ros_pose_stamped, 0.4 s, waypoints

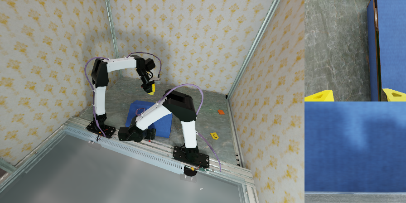R 57 -7 61, 73 8 -68, 12 -99 1, 86. L 287 22 204, -7 -51 -86, -98 -10 14, 37. Camera -395 -209 710, 73 25 -64, 32 -95 0
right_pose: {position: {x: 0.0572, y: -0.0075, z: 0.0612}, orientation: {x: -0.914, y: -0.058, z: -0.402, w: 0.019}}
right_gripper: {position: 0.0859}
left_pose: {position: {x: 0.2872, y: 0.0220, z: 0.2040}, orientation: {x: 0.729, y: -0.632, z: 0.143, w: 0.223}}
left_gripper: {position: 0.0366}

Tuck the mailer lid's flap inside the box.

right_pose: {position: {x: 0.0585, y: -0.0079, z: 0.0615}, orientation: {x: -0.913, y: -0.055, z: -0.404, w: 0.017}}
right_gripper: {position: 0.0860}
left_pose: {position: {x: 0.2911, y: 0.0212, z: 0.1723}, orientation: {x: 0.740, y: -0.620, z: 0.059, w: 0.256}}
left_gripper: {position: 0.0368}
